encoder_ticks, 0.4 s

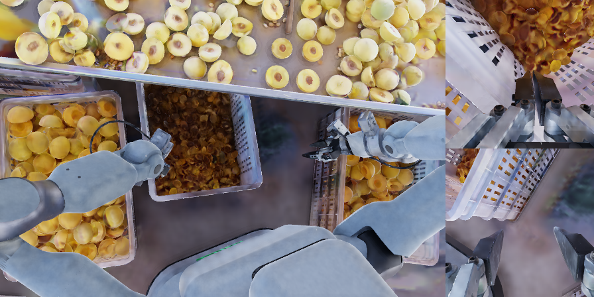R joints -93 -38 -15 115 102 16 -31, 227 -363 318, 22 50 -84, 39 -83 -39, 52. L joints -34 -58 107 -108 -114 34 -20, 354 87 232, 2 -14 -99, -78 -62 7, 3. Camera 210 131 1455, 10 -20 -97, -36 -92 16
985,1614,1876,3356,3208,2229,1694,52,1662,1391,3262,816,755,2434,1815,3

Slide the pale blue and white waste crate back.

985,1614,1876,3356,3208,2229,1694,52,1578,1457,3315,736,821,2348,1865,30
